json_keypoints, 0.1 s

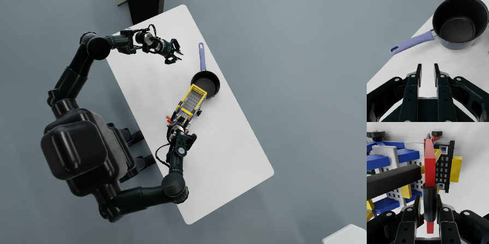R 372 -26 138, 9 33 -94, -86 -46 -24, 23. L 562 282 206, 54 -28 -79, -70 -68 -23, 24. Camera 320 -207 1512, 7 13 -99, 88 -47 0
{"right": {"points": [361.6, -66.0, 250.4, 390.8, -16.6, 142.9, 354.1, -36.3, 132.4]}, "left": {"points": [497.5, 315.5, 300.8, 547.0, 266.7, 200.6, 577.4, 296.5, 210.7]}}

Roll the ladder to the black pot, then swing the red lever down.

{"right": {"points": [366.9, -62.1, 249.9, 395.5, -12.6, 142.3, 359.1, -32.2, 132.0]}, "left": {"points": [497.5, 315.5, 300.8, 547.1, 266.8, 200.6, 577.3, 296.3, 210.6]}}
